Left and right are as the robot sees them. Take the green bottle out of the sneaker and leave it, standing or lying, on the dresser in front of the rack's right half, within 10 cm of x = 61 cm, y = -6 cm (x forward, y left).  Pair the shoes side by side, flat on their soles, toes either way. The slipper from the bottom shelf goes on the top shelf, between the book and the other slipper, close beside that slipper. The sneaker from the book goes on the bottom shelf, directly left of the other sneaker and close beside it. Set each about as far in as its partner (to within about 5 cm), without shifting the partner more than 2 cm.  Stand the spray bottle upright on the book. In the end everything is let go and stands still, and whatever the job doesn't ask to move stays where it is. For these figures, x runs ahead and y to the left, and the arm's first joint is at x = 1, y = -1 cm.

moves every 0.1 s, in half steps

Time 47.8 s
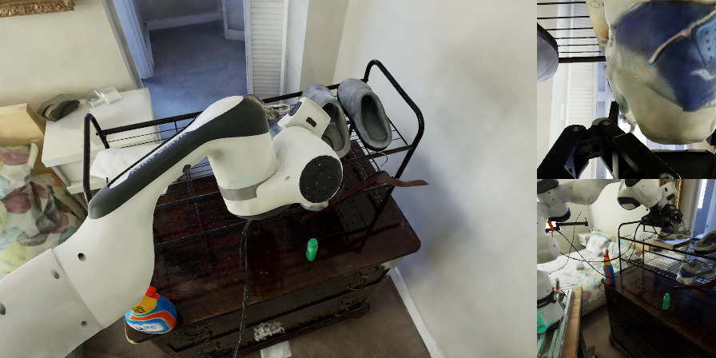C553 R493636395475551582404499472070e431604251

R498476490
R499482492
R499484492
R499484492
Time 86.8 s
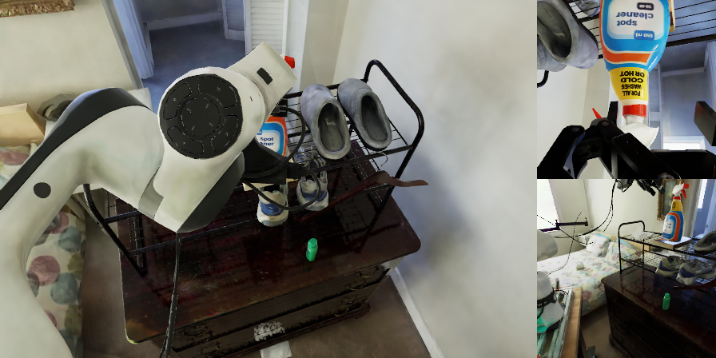C553 R487603372506564576400504504072e447579212

R519478483497506493500
R520484487498506495500
R523484488498506495500
R523484488498506495500
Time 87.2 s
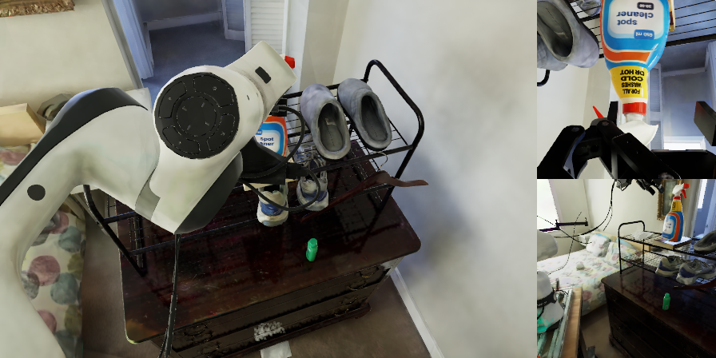C553 R488602371506565576400504505072e446579212

R521486488498504495500
R515490493498504496500
R507494497
R503496501
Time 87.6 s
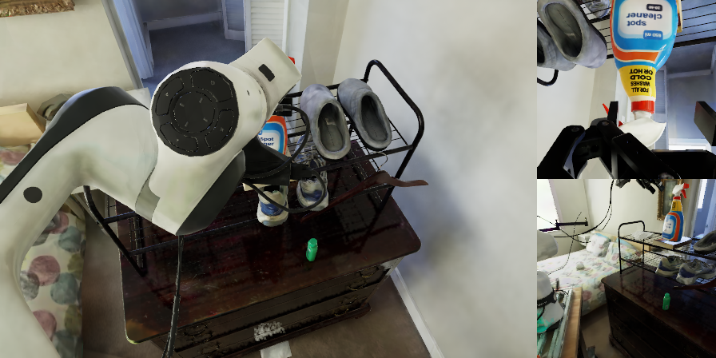C553 R490601370509565575400506507072e445580211

hold
R499498503
R498500505
R498500505
R497502503
R497502503
R497502503
R497502503
R497502503
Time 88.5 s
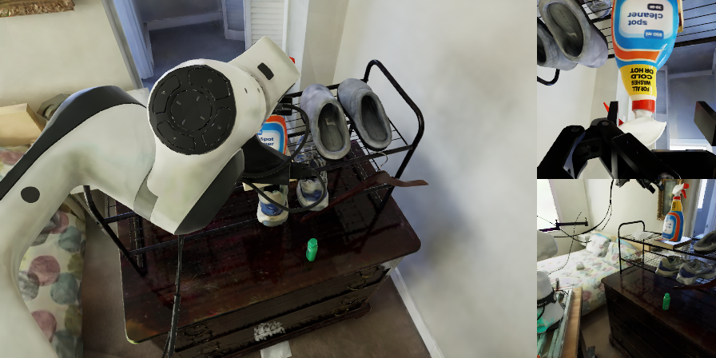C553 R490600370510565575400506507072e444580211

hold
hold
hold
hold
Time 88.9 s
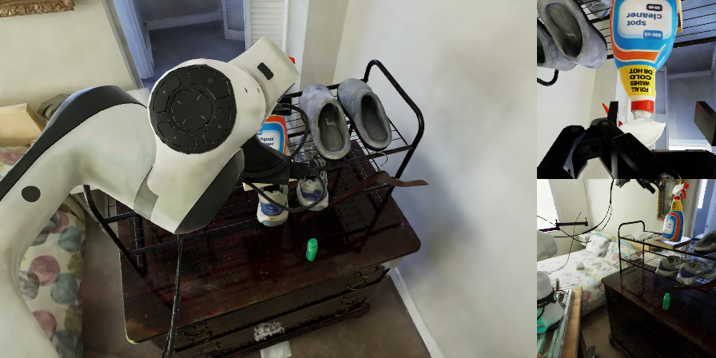C553 R490601370509565575400506507072e444580212

hold
hold
hold
hold
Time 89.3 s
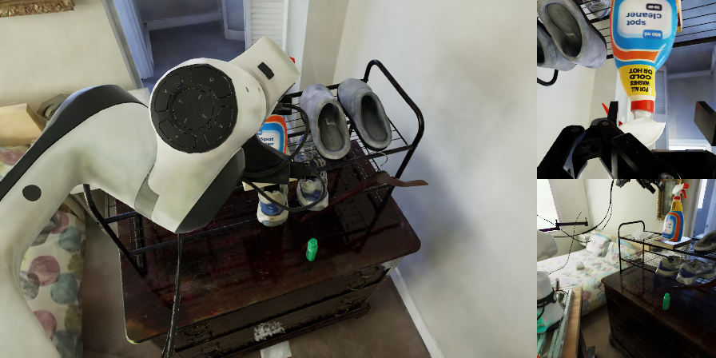C553 R490601370509565575400506507072e445580212

hold
hold
hold
hold
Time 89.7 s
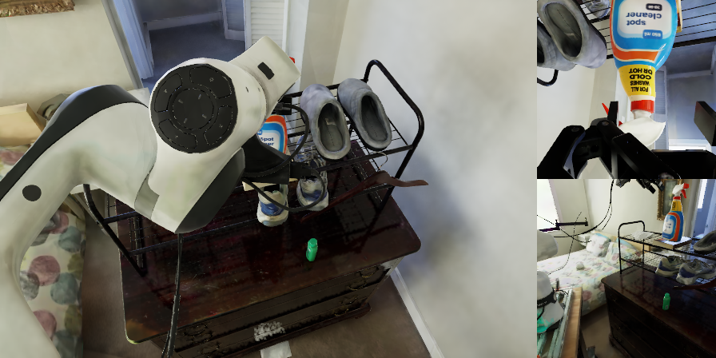C553 R490601370509565575400506507072e445580212

hold
hold
hold
hold
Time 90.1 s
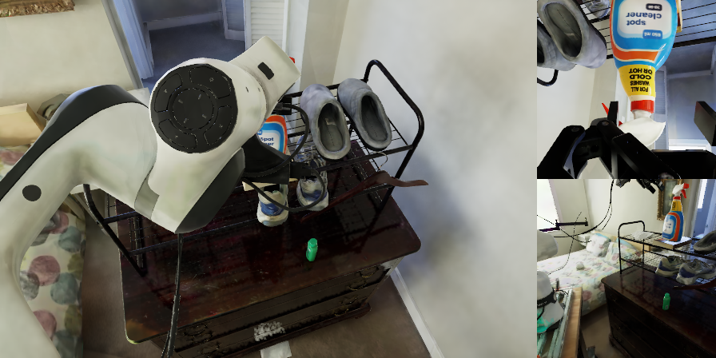C553 R490601370509565575400506507072e445580212

done
